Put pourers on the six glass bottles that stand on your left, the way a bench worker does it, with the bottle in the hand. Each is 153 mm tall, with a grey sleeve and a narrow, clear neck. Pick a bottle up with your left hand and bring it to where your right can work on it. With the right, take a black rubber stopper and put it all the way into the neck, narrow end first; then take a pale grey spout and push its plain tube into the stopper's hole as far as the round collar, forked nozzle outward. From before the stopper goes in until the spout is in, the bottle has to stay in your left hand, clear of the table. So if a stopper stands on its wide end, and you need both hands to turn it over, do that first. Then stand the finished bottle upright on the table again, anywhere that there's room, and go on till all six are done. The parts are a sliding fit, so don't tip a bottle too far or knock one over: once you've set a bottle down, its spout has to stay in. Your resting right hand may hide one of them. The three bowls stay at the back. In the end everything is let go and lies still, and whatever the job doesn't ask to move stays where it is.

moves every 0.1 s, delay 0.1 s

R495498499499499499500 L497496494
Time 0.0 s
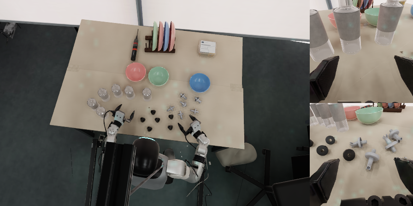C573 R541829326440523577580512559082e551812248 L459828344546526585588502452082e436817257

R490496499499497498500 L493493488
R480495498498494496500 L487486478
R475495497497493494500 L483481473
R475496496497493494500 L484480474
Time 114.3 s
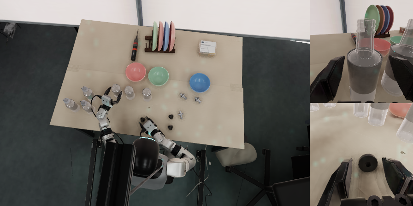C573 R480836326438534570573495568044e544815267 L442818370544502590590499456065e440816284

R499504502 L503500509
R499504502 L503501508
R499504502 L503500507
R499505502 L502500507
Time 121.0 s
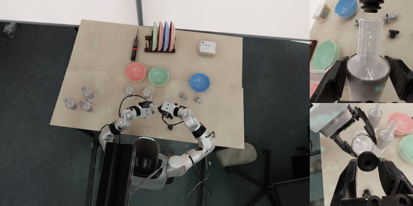C573 R505796333427561531534494594028e562778284 L498811341572558537509545411053e435805296

R497501499
R496502500
R496503499
R495505500
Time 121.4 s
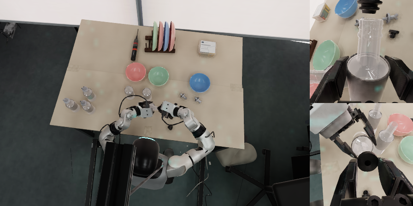C573 R505796333427560531534493594028e562778284 L498811341572558537509545411053e435805296

R494506501
R494507501
R494508502
R494508502
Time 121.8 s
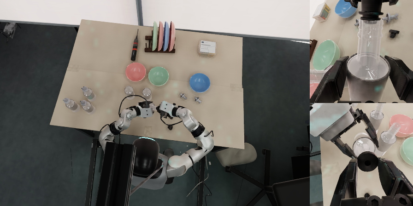C573 R503797333426560530534494594028e561779285 L498811341572558537509545411053e435805296

R494507502
R495507502
R494507502
R494507502
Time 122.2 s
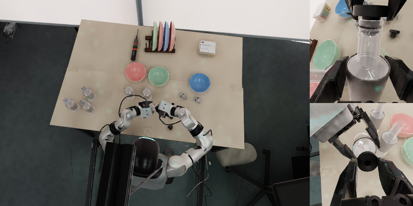C573 R501799334426560530534494594028e560780286 L498811341572558537509546411053e435805296

R496505501
R498504500
R498503500 L501499499
R498503500 L501499499
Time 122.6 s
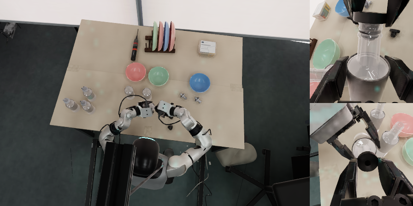C573 R500800334426560530534494594028e560781286 L498812341572559538510545411053e435805296

R498503500 L501499499
R498503500 L501499499
R499502500 L502499499
R499502499 L502499499
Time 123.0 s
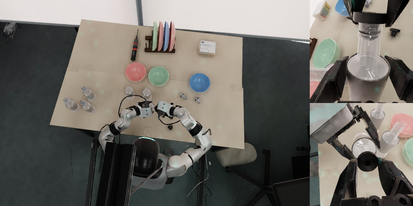C573 R500800335426560530534494594028e560781287 L497812342572559538510545411053e434805296

R499502499 L502498499
R499502499499500499516 L502498499
R499502499499500499516 L501499499
R499501499499500500510
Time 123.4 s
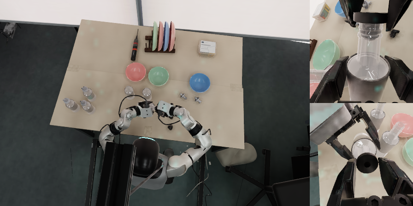C573 R500800335426561530534494594037e559781287 L498811341573558536508546411053e435805296

L496503503499497501490
L496503503499497501490
L497502503
R504495498 L498501501
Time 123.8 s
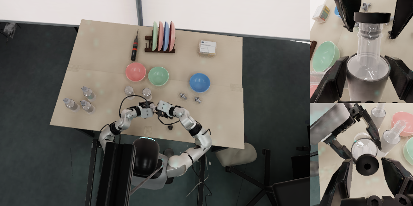C573 R500801334427561530534494594042e560781286 L499811341573558537508545411053e435805296

R509492497 L498501501
R517488493500501500500
R521485490500502501500
R524492491500505503500 L499500501502498500490
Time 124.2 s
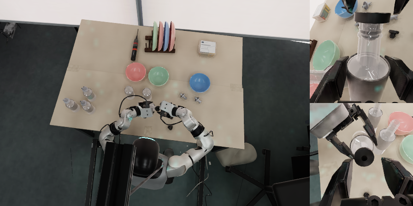C573 R505798334428561532536493593042e562780284 L498811341572558537509545411053e435805296

R522501493501508505500 L499501502504496500490
R520511497502512507500 L499501503509493500490
R518516500503515508500 L499501503512490499490
R518518502504517508500 L498501504515487498490
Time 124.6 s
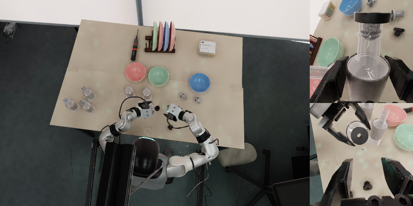C573 R513801331429558541547496588042e566781275 L497812342569556546515551415053e435806294

R518517503504517508500 L498500505517486498490
R518517504505517508500 L497499505518485498490
R519517504505517508500 L498499505519485499490
R519518504505517507500 L498499505518486499490
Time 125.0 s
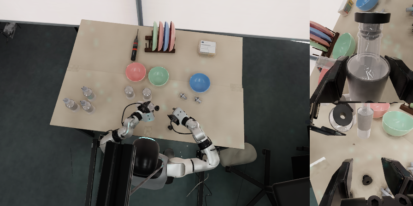C573 R520810332435550557566500575042e568787265 L495813344560544567530566431053e436811288

R520518505505517507500 L498499505518486499490
R521520504504517506500 L497500505518486499490
R523522504503518506500 L497501504518485499490
R522522503503517506500e489522482 L498500503518486499490
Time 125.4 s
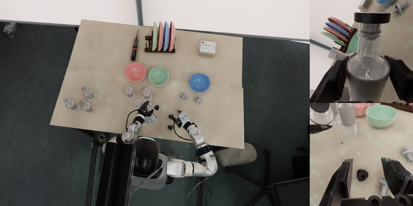C573 R527818333444542572580505559042e567794257 L494813346546527584541578453053e439815283

R519520503503515505500e488521485 L499500502516488499490
R516515502502512503500 L500500501512491500490
R513513501502509502500 L501500501510493500490
R510512499501508502500 L501500500509494500490
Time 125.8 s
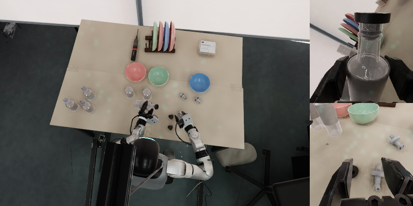C573 R533824334455537582589509544042e563800252 L492813347533511594548584473053e443818279

R508512498500507502500 L501501499507496499490
R506510498500505501500 L502501498506497499490
R505510498500504501500 L503500498505497499490
R503508497 L503499498504498500490
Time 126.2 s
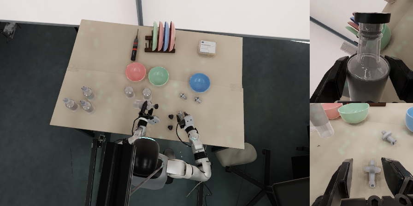C573 R537827335462534586592511537042e561803250 L491813348526503596549585483053e445819277

R502509497499502501500 L503500498504498500490
R502509497499503501500 L503500498504498500490
R503510497499504502500 L504500497504498499490
R501507496 L504500497
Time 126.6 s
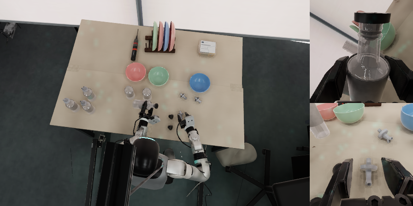C573 R538829335465533588594512533042e560804250 L491813348522499598550586489053e447820277

R499505496 L504500497
R498504496 L504500497
R497503497 L504499497
R497503497 L504500497
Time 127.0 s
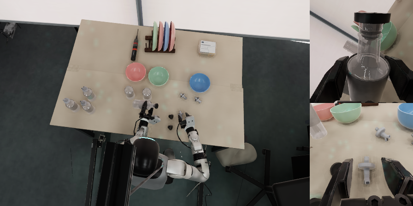C573 R539830335467533589594513530042e560805249 L491813348521497598550586491053e447820276

R497504496 L504500497
R497503497 L503499498
R498501498 L502499499
L501500499
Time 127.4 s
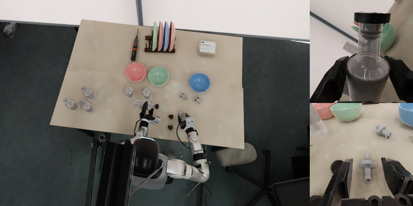C573 R539830334467534588594513531042e560805249 L492813347522497598550586491053e448820276

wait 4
R500502501499499499500
R499504502498500498500
R499509505497500497500
R499513506495501496500
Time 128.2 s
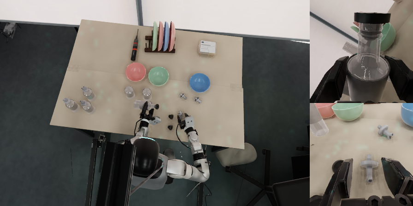C573 R538831334466535587594512532042e560805250 L492813347522497597550586491053e448820276

R500510504496500497500
R500510502497500498500
R500510503497501499500
R499510505
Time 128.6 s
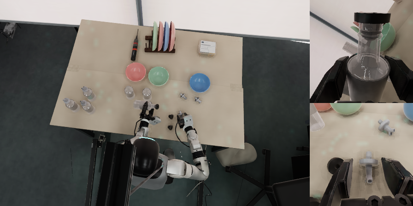C573 R538834336467539586594510531042e559805252 L492813347522497597550586491053e448820276

R500507503
R500507503
R500506503
R500505504
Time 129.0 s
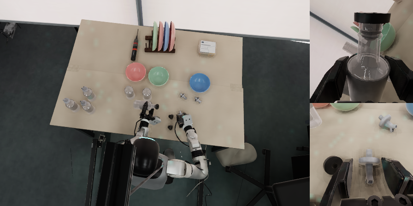C573 R537837337468541586595510531042e559806253 L492813347522497597550586491053e448820276

R499504503
R499504503
R499503502500500499479
R500501502500500499479
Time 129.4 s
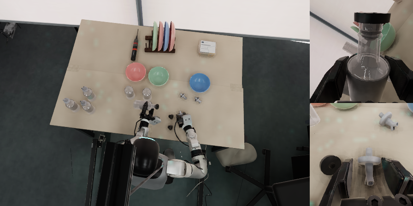C573 R537838337468541586595510530037e558807254 L492813347522497597550586491053e448820276

R500500502500500500489
R500500501500500500490
R500500501500500500490
hold
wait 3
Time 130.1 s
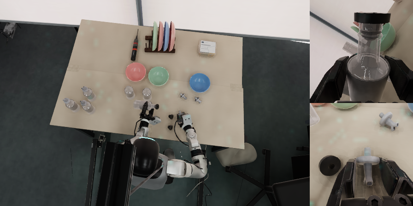C573 R537838338468541586595510531032e558807255 L492813347522497597550586491053e448820276

hold
R500495500
R500490500
R497481500498497499490 L499500500
R495476501497496498490 L499499500
R490476500493491496490
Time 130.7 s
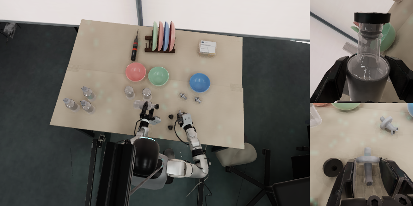C573 R537835338467543584594508533032e560805256 L492813347522497597551586491053e448820276

R486478499490488495490
R485481497488485494490
R483485496487484494490
R484487495485484493490
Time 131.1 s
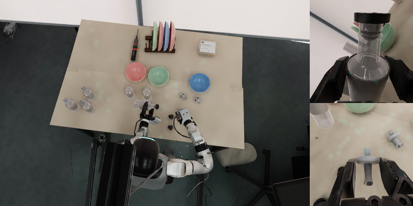C573 R532826339459553574588504546032e564798263 L492813347522497597551586491053e448820276

R484488494485484492490 L499499501
R486489493484485492490
R487491493484485492490
R488490494484485492490
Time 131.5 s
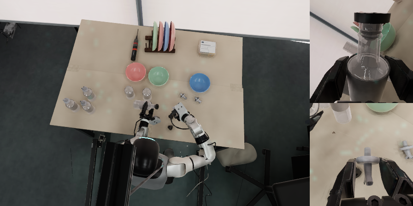C573 R526819338451568555577503564032e564789274 L492813347522497597550586491053e447820276

R489490495484486491490 L500499500500499499490
R491490496485486490490 L500499500
R491491496485486490490 L500498500
R492490497486486490490
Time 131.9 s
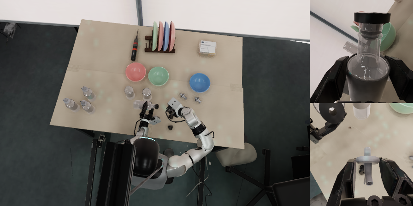C573 R519813337449580532562508578032e560779285 L491813347522498598551586491053e448820276

R491489498486486490490
R492488499486486490490
R492487500487487490490 L500500500
R493488501488488491490 L499499500
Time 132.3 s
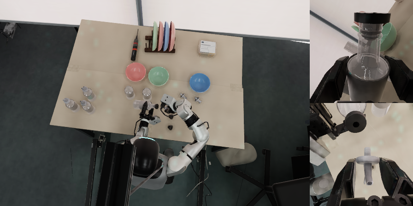C573 R513808336455589508546515588032e552768294 L491813347521497598551586491053e448820276

R494488502490489492490
R498491503493493494490
R498493504495495495490
R496495504497497497490
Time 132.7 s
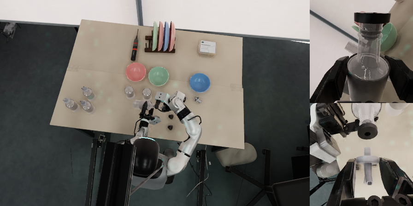C573 R510804335463592491534523591032e543762299 L491812347521497598551585491053e448820276

R496495504498497498490
R497497505
R496498506e491492501
R495499505e492492500
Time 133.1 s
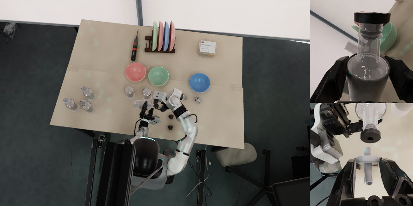C573 R508804336466593486531525592032e538761301 L491812347521497598551585491053e448820276

R494499503
R495500503
R497497504
R499496504
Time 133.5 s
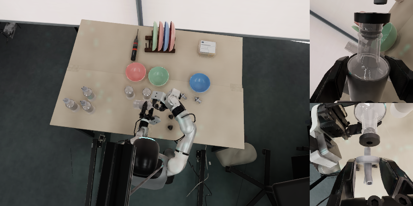C573 R507805336467593486531525592032e537760301 L491812347521497598551585491053e448820276

R499496503
R499496503
R499496503
R499496503
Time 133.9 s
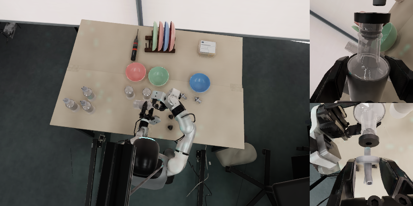C573 R507805336466593486531525592032e536760301 L491812347521497598551585491053e448820276

R499498501
hold
hold
hold
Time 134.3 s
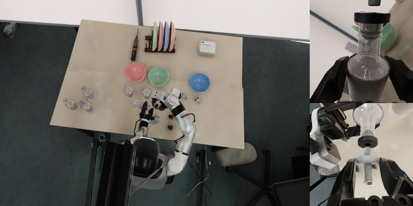C573 R506805337466593487531524592032e536760301 L491812347521497598551585491053e448820276

hold
R500500500
R499500501501501500490
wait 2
R497500501
R496502501
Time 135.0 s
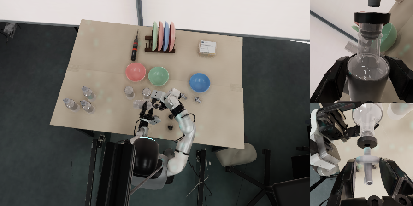C573 R506805337466593488532523592032e536760301 L491812347521497598551585491053e448820276

R494503502
R493504502
R495504501
R495504501
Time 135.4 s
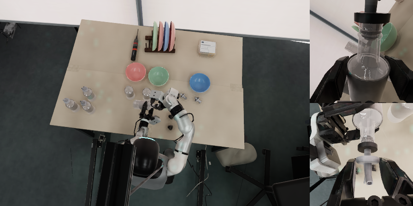C573 R504805338466593489532523592032e534760302 L491812347521497598551585491053e448820276

R494506501
R494505501
R494505501e493498501
R494505502e493498501
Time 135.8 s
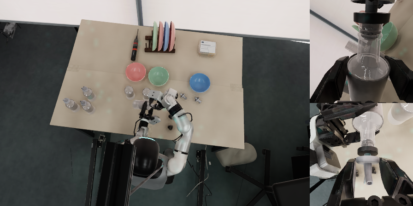C573 R502806338466593489532523592032e533761302 L491812347521497598551586492053e448820276

R496505501
R496505501
R495505502
R495505502
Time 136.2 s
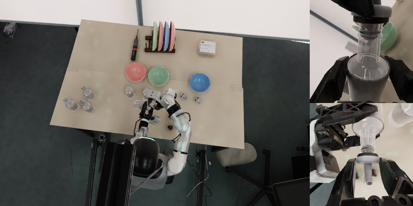C573 R501807338465593489532523592032e531760302 L491812347521497598551585492053e448820276

R498503501
R499502500
R499502500
R499502500
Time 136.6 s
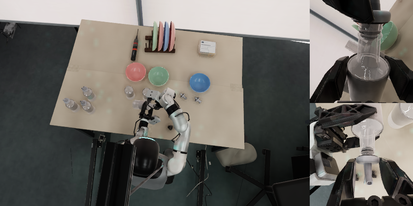C573 R500808339465593489533523592032e530761303 L490813347520497598551586492053e448820276

R500502500
R500502500
R499502499
hold
hold
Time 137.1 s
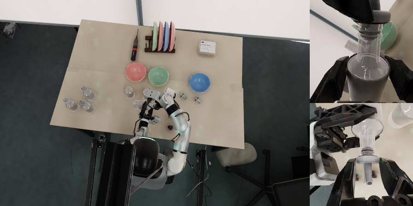C573 R500808339466593488532523592032e530761303 L490813347520498598551586491053e448820276

L501498500
L501498500
R500500500499500500514 L501498500
R500500500499500501513 L500498500
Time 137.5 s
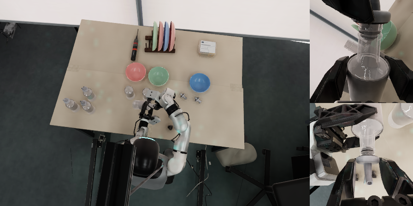C573 R500808339466593489532523592034e530761303 L491813347521498598551586491053e448820276

R501500500500501500508
R503500501 L493503503499496501490
L494502502499497500490
L496502502
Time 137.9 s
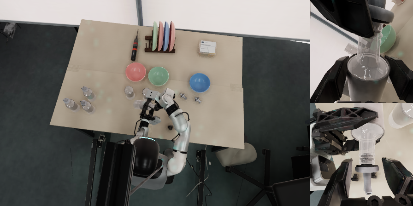C573 R500809339466593488532523592044e530761303 L492812347522497597552585491053e448820276

R504494500 L498502501
R507490499 L499502500
R514483498 L500502500
R519480498 L500502500
